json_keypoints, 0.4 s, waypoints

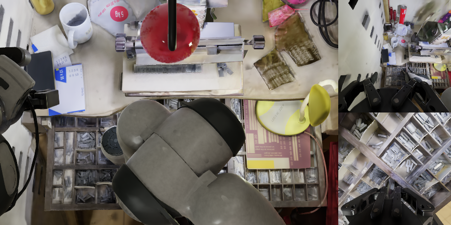R 342 127 -121, 11 0 -99, -72 -69 -8, 22. L 350 281 391, 47 -1 -88, 4 -100 3, 89. Camera 67 1 1153, 31 0 -95, 2 -100 0
{"right": {"points": [328.8, 126.2, -2.0, 356.9, 140.9, -119.6, 326.8, 112.2, -123.0]}, "left": {"points": [294.4, 282.0, 496.7, 352.7, 226.4, 392.4, 348.1, 335.4, 388.8]}}

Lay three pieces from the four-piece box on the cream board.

{"right": {"points": [327.6, 123.5, 0.9, 355.2, 138.1, -116.7, 326.5, 110.8, -120.0]}}
